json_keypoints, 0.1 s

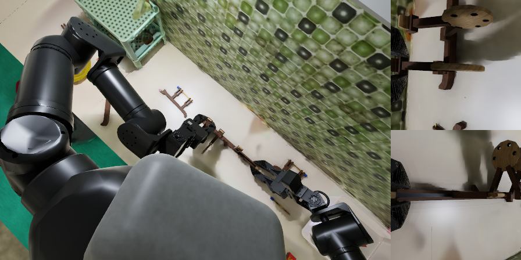R 308 -145 13, -1 71 -71, 100 0 -1, 16. L 305 101 98, 62 -3 -78, -1 100 -5, 23. Camera 160 37 851, 11 10 -99, 67 -74 0
{"right": {"points": [309.1, -230.1, 97.8, 290.2, -145.2, 13.2, 326.1, -145.1, 12.9]}, "left": {"points": [230.6, 104.8, 192.0, 305.2, 122.3, 97.2, 305.6, 79.5, 99.3]}}

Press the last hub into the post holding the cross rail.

{"right": {"points": [309.1, -230.4, 97.7, 298.0, -145.4, 13.1, 318.0, -145.3, 12.9]}, "left": {"points": [230.5, 103.9, 185.0, 305.2, 110.0, 90.8, 305.4, 90.0, 91.8]}}
